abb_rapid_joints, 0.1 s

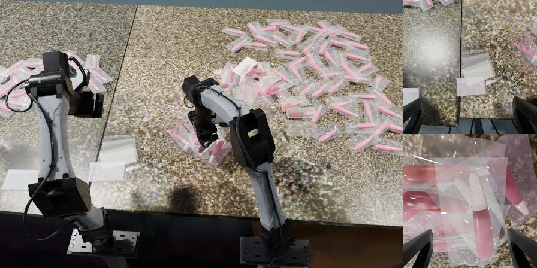R joints 32 128 110 -69 -1 99, 375 -20 67, 3 4 -100, -92 -40 -4, 83. L joints 14 78 98 -84 5 11, 278 312 305, 46 1 -89, 2 -100 0, 98. Camera -357 -56 1102, 58 3 -81, 5 -100 0
T_ROB_R: MoveAbsJ [32.5,128.3,110.0,-69.3,-0.9,98.9], vmax, fine, tool0;
T_ROB_R: g_MoveTo 82.6;
T_ROB_L: MoveAbsJ [13.7,78.0,98.3,-83.6,5.4,11.1], vmax, fine, tool0;
T_ROB_L: g_MoveTo 98.2;

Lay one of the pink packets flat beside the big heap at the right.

T_ROB_R: MoveAbsJ [32.5,128.0,108.0,-68.4,-0.7,98.9], vmax, fine, tool0;
T_ROB_R: g_MoveTo 71.7;
